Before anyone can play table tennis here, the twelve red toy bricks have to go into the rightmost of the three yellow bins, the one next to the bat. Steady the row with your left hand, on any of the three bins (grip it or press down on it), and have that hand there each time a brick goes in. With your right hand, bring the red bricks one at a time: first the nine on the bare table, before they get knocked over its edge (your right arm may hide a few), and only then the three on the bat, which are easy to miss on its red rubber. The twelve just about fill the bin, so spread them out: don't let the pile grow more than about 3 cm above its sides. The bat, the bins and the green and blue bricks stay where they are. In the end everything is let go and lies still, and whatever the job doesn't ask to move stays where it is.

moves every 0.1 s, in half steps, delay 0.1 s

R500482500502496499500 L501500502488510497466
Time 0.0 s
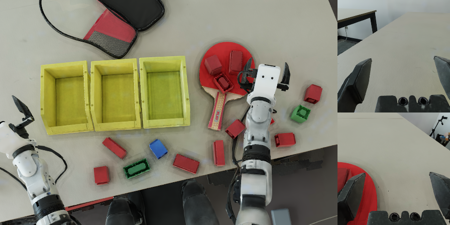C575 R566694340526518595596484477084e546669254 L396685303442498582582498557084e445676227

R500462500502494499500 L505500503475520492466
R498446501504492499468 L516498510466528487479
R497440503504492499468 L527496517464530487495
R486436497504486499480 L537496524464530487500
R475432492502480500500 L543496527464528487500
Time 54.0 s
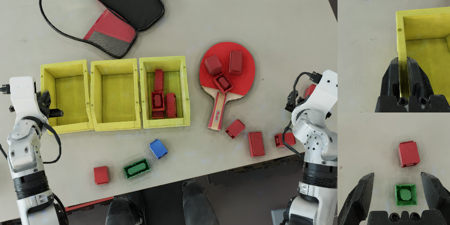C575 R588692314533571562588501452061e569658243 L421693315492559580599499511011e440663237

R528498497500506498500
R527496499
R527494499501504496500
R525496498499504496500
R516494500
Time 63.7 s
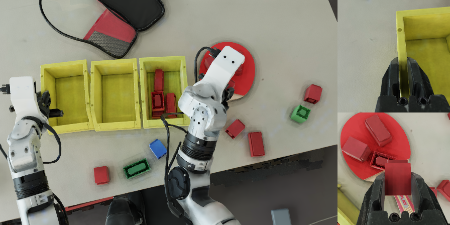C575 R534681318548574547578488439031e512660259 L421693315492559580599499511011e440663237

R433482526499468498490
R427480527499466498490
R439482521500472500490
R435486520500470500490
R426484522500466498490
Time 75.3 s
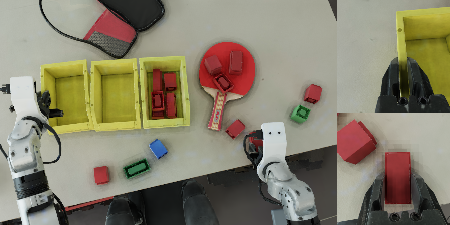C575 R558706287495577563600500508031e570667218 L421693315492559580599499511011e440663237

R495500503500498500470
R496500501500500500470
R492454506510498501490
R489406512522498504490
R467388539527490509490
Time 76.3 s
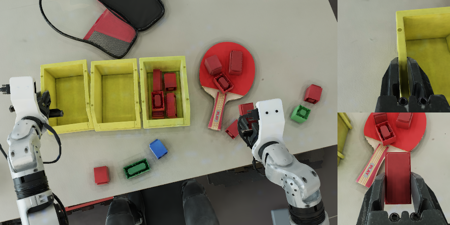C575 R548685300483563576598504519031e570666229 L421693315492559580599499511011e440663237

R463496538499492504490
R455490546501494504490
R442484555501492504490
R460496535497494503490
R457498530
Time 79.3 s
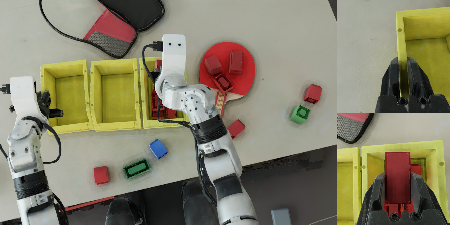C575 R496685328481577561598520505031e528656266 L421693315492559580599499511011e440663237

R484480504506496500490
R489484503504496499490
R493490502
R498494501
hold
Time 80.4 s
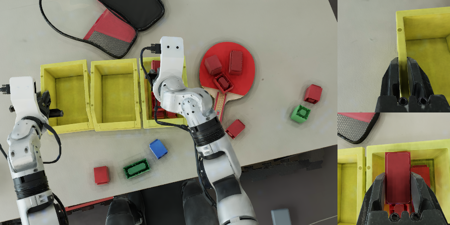C575 R493688328477575563597525506031e528658265 L421693315492559580599499511011e440663237

R496522499
R498528500500500502490
R500526498
R500526498
R500524498
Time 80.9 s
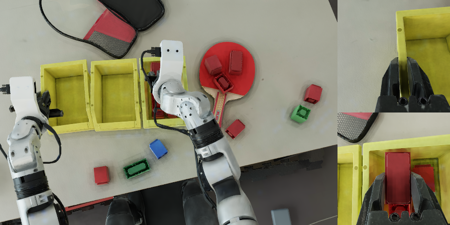C575 R493691328476574563596526506031e527659264 L421693315492559580599499511011e440663237

R501526496
R501524496
R501518496498502501514
R500512498498502501508
R500508498498500501506
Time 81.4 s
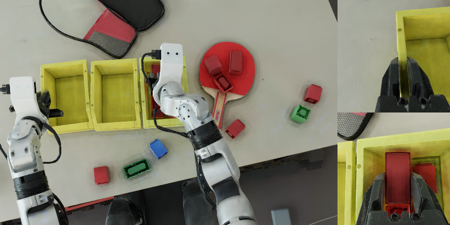C575 R493694328476574563596526506032e527660264 L421693315492559580599499511011e440663237

R503508497
R500506498
R502504499
R502504499
R502504499
hold
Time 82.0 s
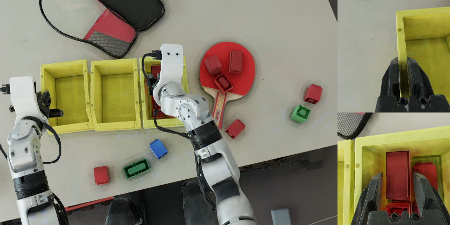C575 R493695328475574563596527506039e527660264 L421693315492559580599499511011e440663237

hold
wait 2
R504462499
R510424501
R528402497500504500525
R543400494502508500525
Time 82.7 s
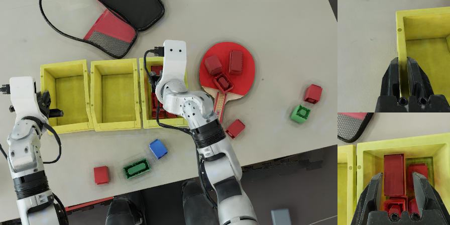C575 R495691328477575563597525505039e528659264 L421693315492559580599499511011e440663237

R560432491500510498515
R569456489503512497500
R563478489501512496500
R565492488501512496500
R571500489501514496500
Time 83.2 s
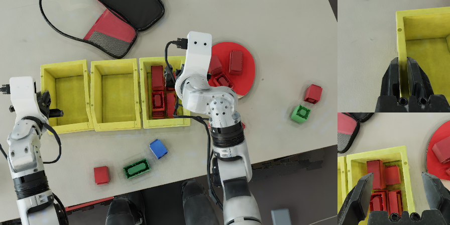C575 R509678327487574565598521496063e534659264 L421693315492559580599499511011e440663237

R575506488501514496500
R575506488501514496500
R575508488501514494500
R575510488501514494500
R575510488501516494500
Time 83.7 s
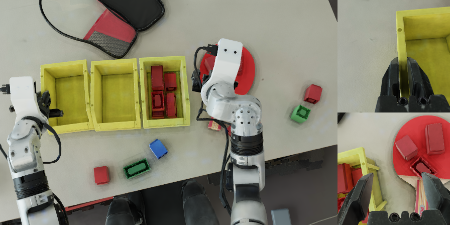C575 R527680324498575567598516484063e542663261 L421693315492559580599499511011e440663237

R577510489501516496500
R575510490501516496500
R577510489501516496500
R579512489501516494500
R581512490502516492500
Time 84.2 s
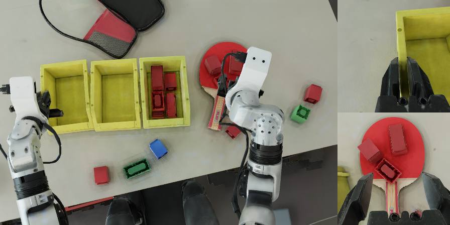C575 R544683321510574566596511473063e549665257 L421693315492559580599499511011e440663237

R581510490501516494500
R583510490501518494500
R583512490501518494500
R585516489501520494500
R588516487501520494500
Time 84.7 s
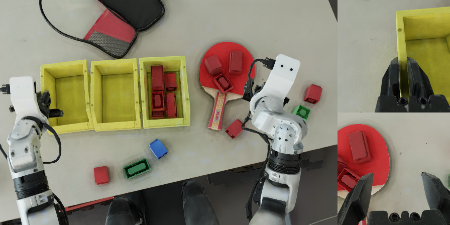C575 R559686319520573565593507464063e556665252 L421693315492559580599499511011e440663237

R586514487501520494500
R588512487501518494500
R587512489501518494500
R585512489501516494500
R560510491501512496500
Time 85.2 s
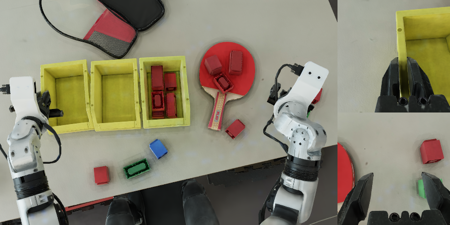C575 R578689317532571563588503452063e563663248 L421693315492559580599499511011e440663237

R550510490499510496500
R546508491499508498500
R550508490499510496500
R544508491499508496500
R535506491499506498500
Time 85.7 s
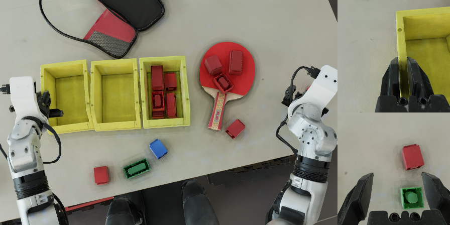C575 R587691316536571561585501448063e565661247 L421693315492559580599499511011e440663237

R534504490499506498500
R531504491500506498500
R529504491501506496500
R529502491499506496500
R527502492499506498500
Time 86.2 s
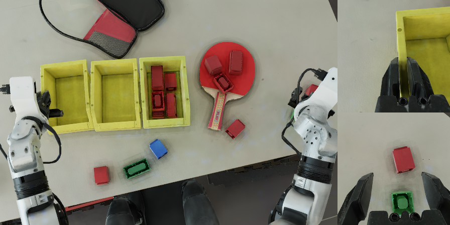C575 R591692315538570560584501446063e566660246 L421693315492559580599499511011e440663237

R522502493
R515498498
R513494499
R511494499
R511494497
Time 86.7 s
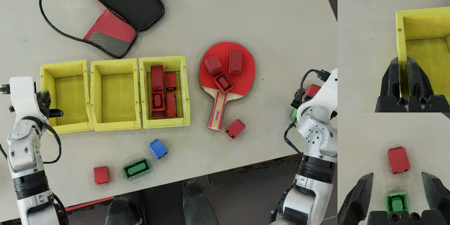C575 R593693314539571559584500445063e567659246 L421693315492559580599499511011e440663237

R511496497
R509498498
R507498498
R505500497
hold
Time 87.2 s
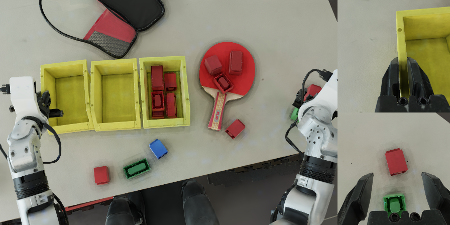C575 R594692314540570559583500444063e567659246 L421693315492559580599499511011e440663237

hold
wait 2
R504518507
R511536515
R512544518
R511546515
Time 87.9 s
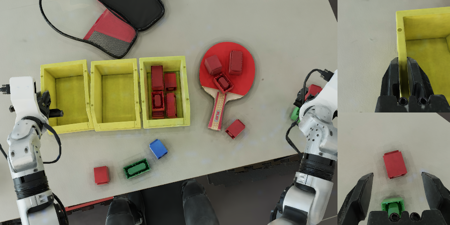C575 R596695316540570559583501444063e566659248 L421693315492559580599499511011e440663237

R507542512
R505536512
R504532509
R504528509
R501520504499498498474
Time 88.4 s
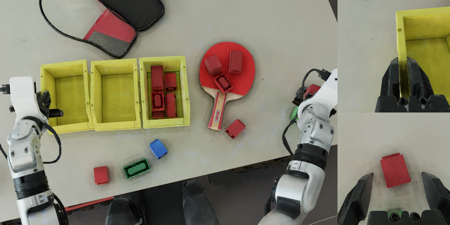C575 R598702319540570559582501443063e562657253 L421693315492559580599499511011e440663237

R500514498497498497474
R496506501499498498460
R493504504499498498460
R484482504499496498466
R478462505499494498467
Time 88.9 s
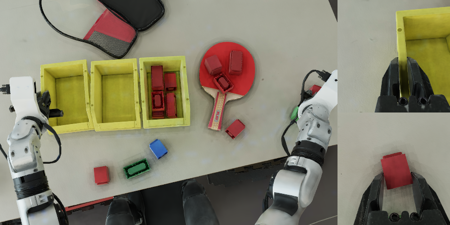C575 R599703319541570559582501443035e561656255 L421693315492559580599499511011e440663237

R466442510502492500467
R465432514504494501490
R447442513504492501490
R433452512504490499490
R420458513504486499490
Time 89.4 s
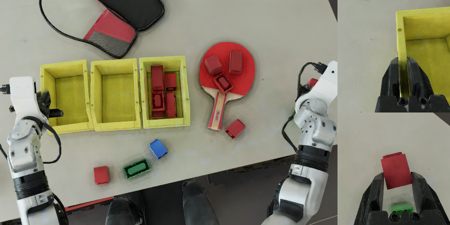C575 R592693320540569560584497447035e564658251 L421693315492559580599499511011e440663237

R416464514505486497490
R415468511505486497490
R415474511505486497490
R416472512505486497490
R414472513505484497490
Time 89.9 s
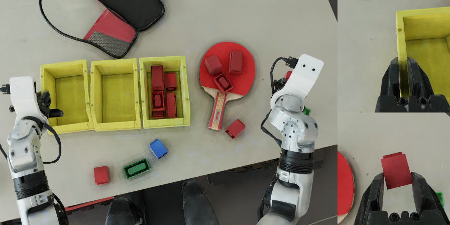C575 R575686322537566566589495455035e560662251 L421693315492559580599499511011e440663237

R414470513505484495490
R413472511505484495490
R409472508505484495490
R410474506503484495490
R411474502503484495490
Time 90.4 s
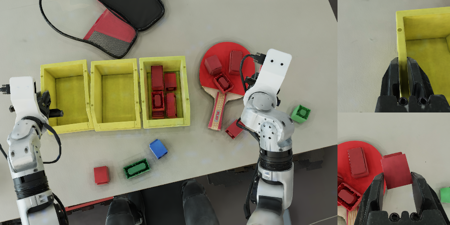C575 R558681324532562572593493464035e554665254 L421693315492559580599499511011e440663237

R412474498503484495490
R410474496505484497490
R409476493505484497490
R408476489503484495490
R408476487503484495490
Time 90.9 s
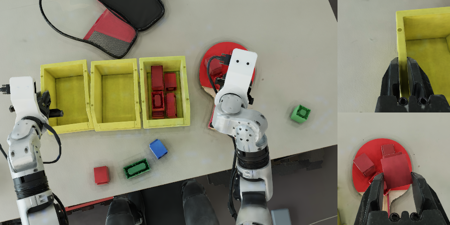C575 R542677323528559576595491472035e546667257 L421693315492559580599499511011e440663237

R409476485503484495490
R410476481505484495490
R410476479505484495490e434506502
R408476479505484495490e424504497
R412476480506486493490
